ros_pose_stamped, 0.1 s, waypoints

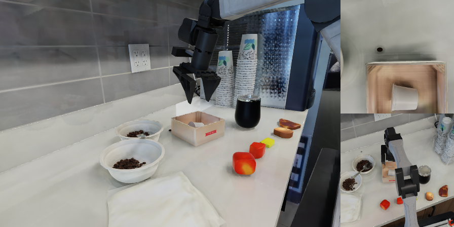R 450 -12 132, 34 0 -94, -22 -97 -8, 74. Camera 103 481 280, 66 -68 -31, -72 -69 -4
pose: {position: {x: 0.4500, y: -0.0121, z: 0.1318}, orientation: {x: -0.978, y: 0.117, z: -0.169, w: 0.020}}
gripper: {position: 0.0738}

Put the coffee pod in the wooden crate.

pose: {position: {x: 0.4474, y: -0.0100, z: 0.1334}, orientation: {x: -0.978, y: 0.115, z: -0.172, w: 0.020}}
gripper: {position: 0.0740}
